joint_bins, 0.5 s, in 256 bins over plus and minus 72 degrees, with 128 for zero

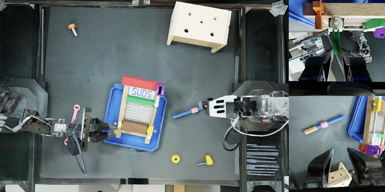R joints 1 -37 51 -1 53 -93, 5 -224 158, 1 38 -92, -8 92 38, 32. L joints -25 -2 66 -24 -53 33, -93 94 133, -10 -97 -24, 91 -19 37, 13. Camera -4 -1 859, 5 -2 -100, 1 -100 2

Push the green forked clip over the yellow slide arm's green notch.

128 128 128 128 128 128 133 128 128 128 129 128 128 0
